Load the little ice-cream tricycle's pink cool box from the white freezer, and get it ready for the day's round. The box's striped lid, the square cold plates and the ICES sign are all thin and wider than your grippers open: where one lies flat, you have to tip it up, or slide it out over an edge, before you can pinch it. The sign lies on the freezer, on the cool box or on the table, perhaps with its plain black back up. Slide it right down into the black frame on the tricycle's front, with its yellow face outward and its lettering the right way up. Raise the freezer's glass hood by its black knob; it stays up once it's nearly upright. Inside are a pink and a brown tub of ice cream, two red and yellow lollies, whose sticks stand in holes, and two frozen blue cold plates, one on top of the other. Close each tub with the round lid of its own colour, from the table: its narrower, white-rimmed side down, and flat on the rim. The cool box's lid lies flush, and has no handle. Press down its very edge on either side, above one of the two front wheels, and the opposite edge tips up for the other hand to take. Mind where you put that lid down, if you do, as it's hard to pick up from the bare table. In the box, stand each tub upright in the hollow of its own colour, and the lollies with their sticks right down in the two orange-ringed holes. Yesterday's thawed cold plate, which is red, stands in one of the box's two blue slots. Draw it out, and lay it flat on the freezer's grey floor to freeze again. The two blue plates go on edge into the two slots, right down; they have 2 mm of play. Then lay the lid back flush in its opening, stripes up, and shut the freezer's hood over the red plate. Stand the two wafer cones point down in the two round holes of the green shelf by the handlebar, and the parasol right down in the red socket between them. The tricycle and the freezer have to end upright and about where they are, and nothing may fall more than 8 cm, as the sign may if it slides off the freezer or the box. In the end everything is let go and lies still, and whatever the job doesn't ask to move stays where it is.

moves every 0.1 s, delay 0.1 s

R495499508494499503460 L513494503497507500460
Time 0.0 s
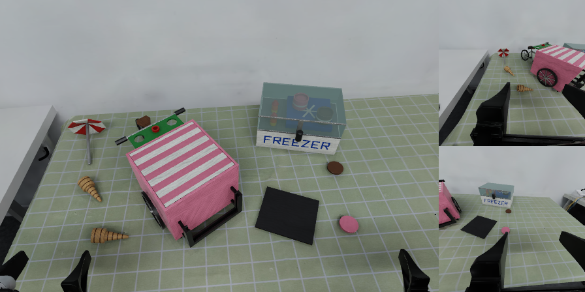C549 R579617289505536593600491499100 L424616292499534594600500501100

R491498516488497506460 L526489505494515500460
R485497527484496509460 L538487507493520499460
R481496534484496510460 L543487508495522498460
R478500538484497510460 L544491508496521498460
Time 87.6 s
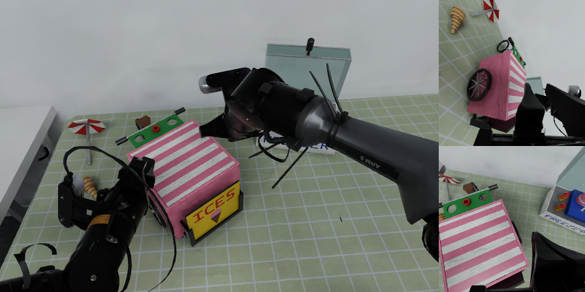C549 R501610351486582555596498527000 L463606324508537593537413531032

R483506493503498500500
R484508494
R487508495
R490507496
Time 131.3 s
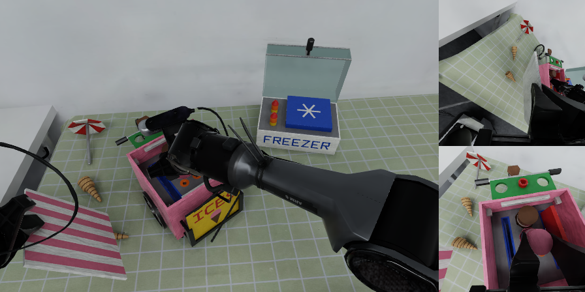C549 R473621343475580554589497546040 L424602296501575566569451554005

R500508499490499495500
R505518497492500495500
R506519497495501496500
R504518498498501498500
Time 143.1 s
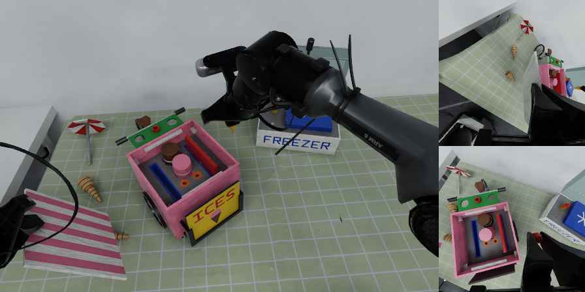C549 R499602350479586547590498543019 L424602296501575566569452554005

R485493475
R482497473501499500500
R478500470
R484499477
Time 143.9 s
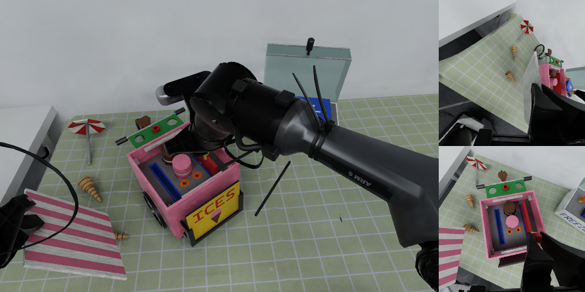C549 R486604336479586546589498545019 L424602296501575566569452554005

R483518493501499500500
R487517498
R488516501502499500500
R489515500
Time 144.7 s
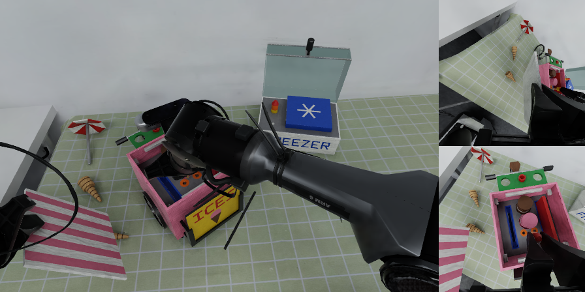C549 R477613332478586547589497546019 L424602296501575566569452554005

R494507501502499501500
R493505501
R495504501
R498503501
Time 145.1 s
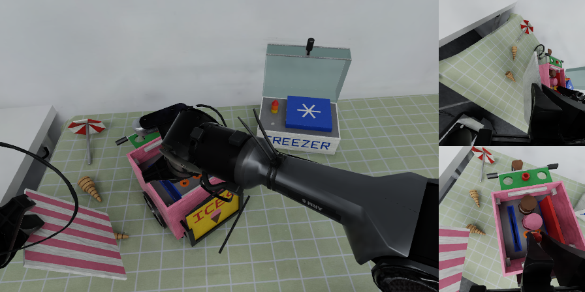C549 R475615333477585547589498546019 L424602296501575566569452554005

R500502501
hold
hold
R501503500502499500500
R502506499504499500500
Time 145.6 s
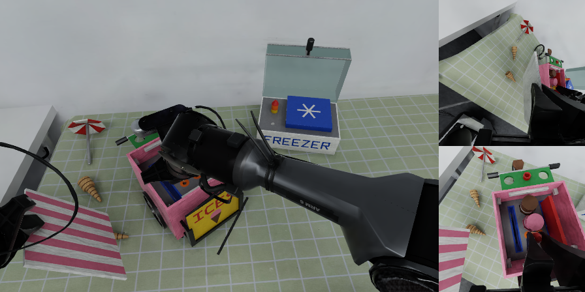C549 R475616333477585548588497547019 L424602296501575566569452554005

R502506499503499501500
R500503499
R501502500
R501500501
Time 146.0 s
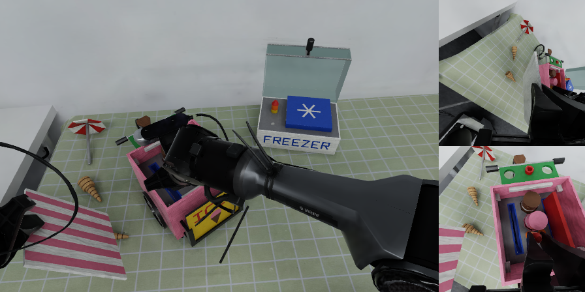C549 R475620332477584549588496548019 L424602296501575566569452554005

R501501501
R501502502
R501504502
R501506502
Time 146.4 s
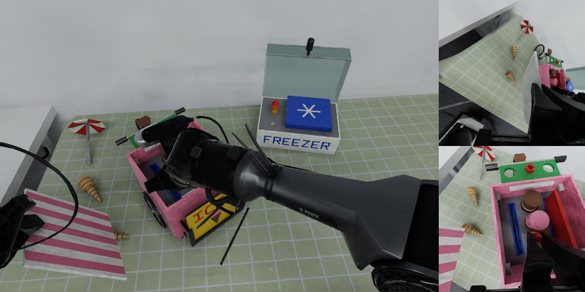C549 R475621332476584549588497548019 L424602296501575566569452554005

R501508502
R501509502
R501507502
R501504502
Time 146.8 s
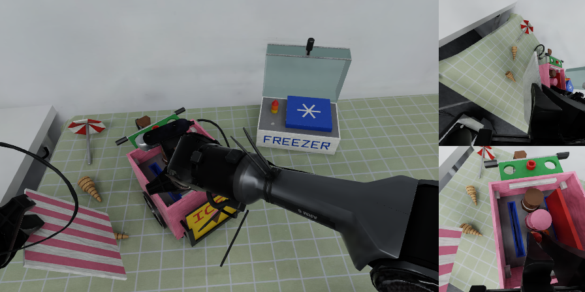C549 R475623332476583550588497548019 L424602296501575566569452554005

R501502502
R501502502
R501502501
hold
R500501500500501500514
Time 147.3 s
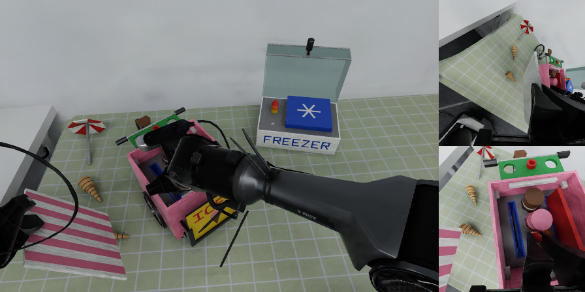C549 R475623333476583550588497548019 L424602296501575566569452554005

R500501500500501499509
hold
hold
R502497501
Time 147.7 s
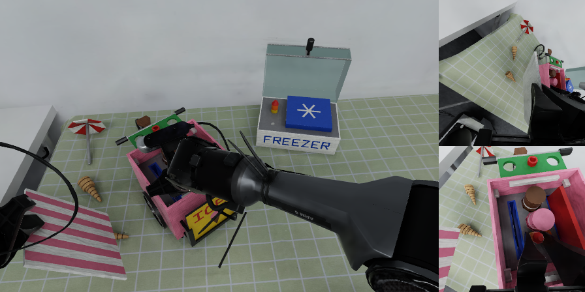C549 R475625333476583550588497547028 L424602296501575566569452554005

R502497501
R503490496
R504483491
R505478489
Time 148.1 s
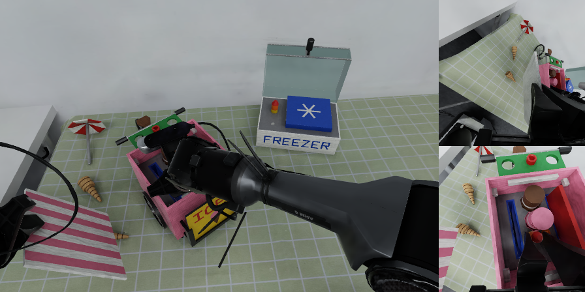C549 R476624332478584550588496547028 L424602296501575566569452554005

R505474486
R500478497501502503525
R497485507502505503525
R495489510503506503513
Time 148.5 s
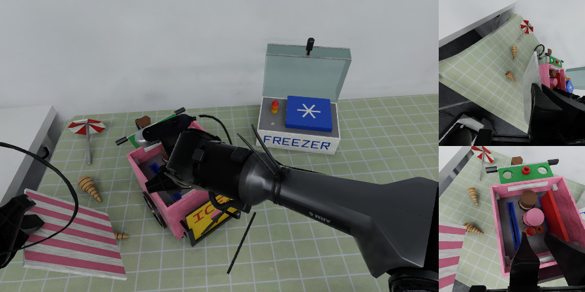C549 R476617331477582552589497545051 L424602296501575566569452554005

R497498512502506502500
R499506511501505500500
R500508509500504500500
R500508508500503499500
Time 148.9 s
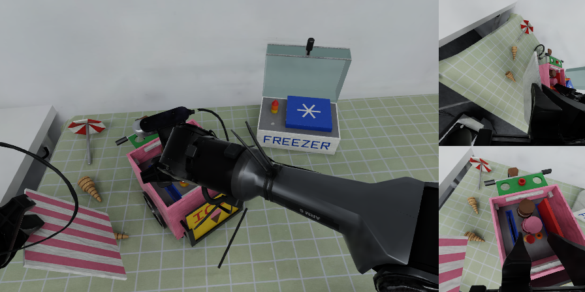C549 R475616334478581555591497540052 L424602296501575566569452554005

R501506509
R501505509500503500500
R502505510500503500500
R502505508500503500500
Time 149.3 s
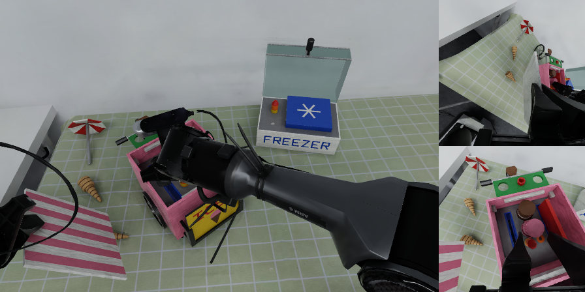C549 R474618336480581555592497538052 L424602296501575566569452554005

R502503506
R502502504
R502501503
R502500502
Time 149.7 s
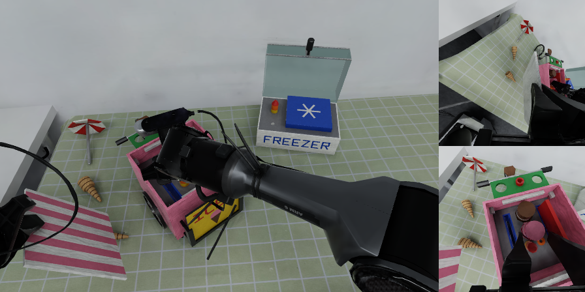C549 R474619338481581555593497537052 L424602296501575566569452554005

R503500502
R502500502
R502500502
hold
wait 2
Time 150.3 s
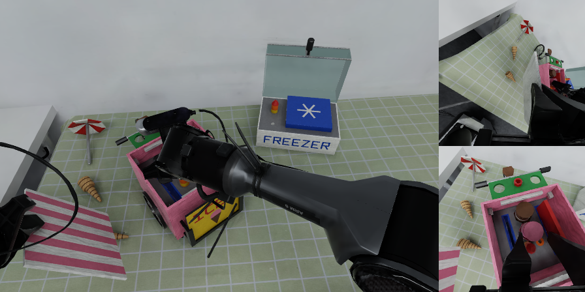C549 R475620338481581556593497536052 L424602296501575566569452554005

hold
R499505503
R497509505
R497510506499501500500
R496508506
R496506506
R496506505
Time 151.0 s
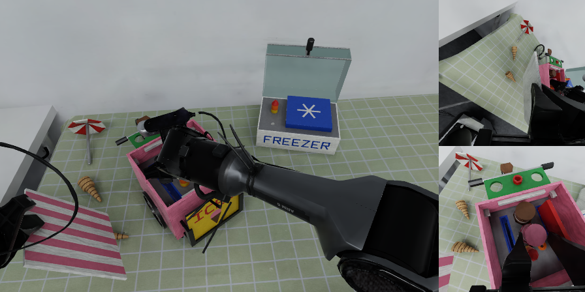C549 R474623340483581555594496535052 L424602296501575566569452554005

R496507504
R496507504
R496505503
R496502502
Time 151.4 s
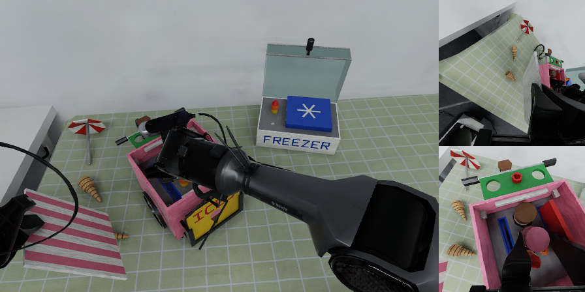C549 R475626342484582555594495534052 L424602296501575566569452554005

R496500501
R495499500501499502495
R495499500501498502495
R495499499501498502493
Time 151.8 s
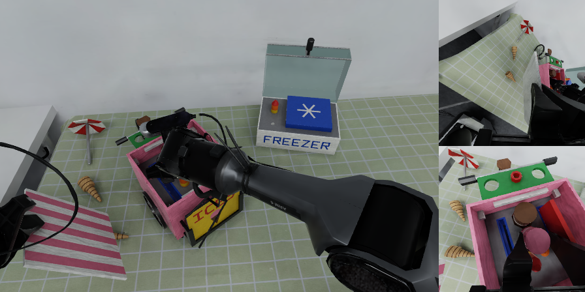C549 R474626342483582555594496534048 L424602296501575566569452554005

R497499499500499501493
R499500499500499500493
R500500499500500500493
R500500499500500500493
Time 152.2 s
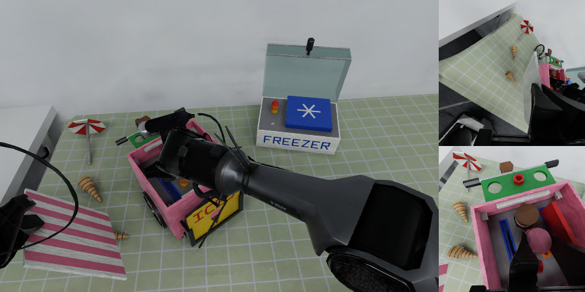C549 R473625343482581556594497535040 L424602296501575566569452554005

R500500499500500500493
R500501499500500500495
R500500499500500500495
R500500499500500500506
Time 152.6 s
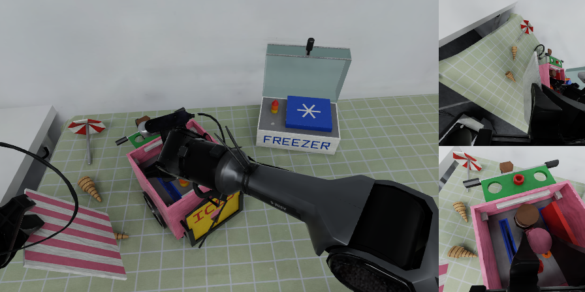C549 R473625343482581556594497535040 L424602296501575566569452554005

hold
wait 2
R501500499
R502500497
R502501498497500498500
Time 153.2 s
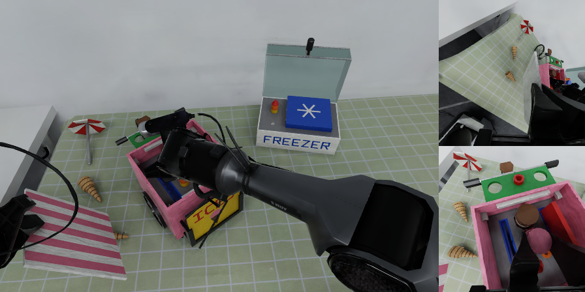C549 R474625342482581556594497535040 L424602296501575566569452554005

R502502498493500497500
R501502499491500496500
R500502499489500496500
R501503498492500497500
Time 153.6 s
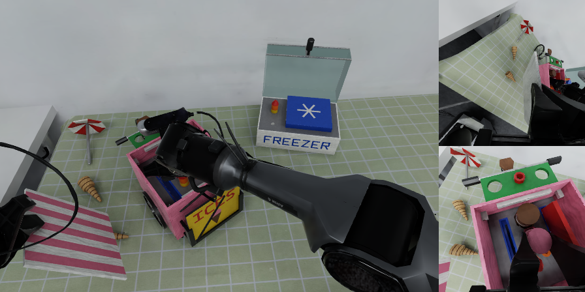C549 R473625342483584551594497535040 L424602296501575566569452554005

R501503498495500498500
R501503498497500499500
R501503498
R501503498
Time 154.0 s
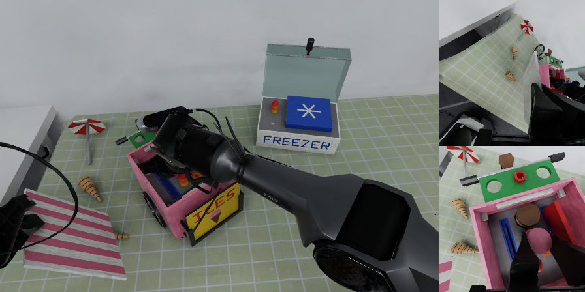C549 R473625342484586548594498535040 L424602296501575566569452554005

R501503498
R500503498
R500503498
R500502498
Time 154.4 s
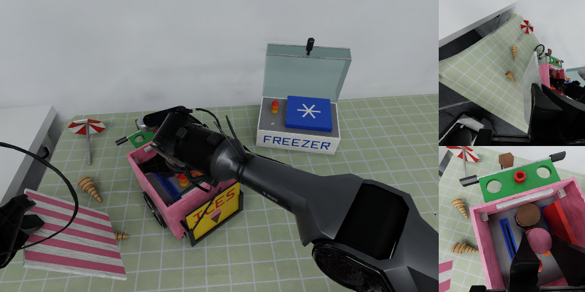C549 R473625342484587547594498535040 L424602296501575566569452554005

R500502499
R500502499
R500502499
R500502499
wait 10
R501501500500500500514
